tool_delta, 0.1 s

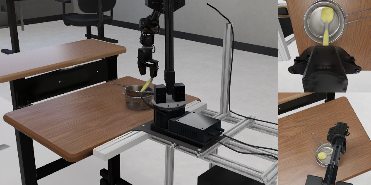R 32 408 1282, 2 100 -1, -69 2 73, 42. Camera 524, 0 35 94, 100 0 0

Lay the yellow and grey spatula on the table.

R499501502500500500499
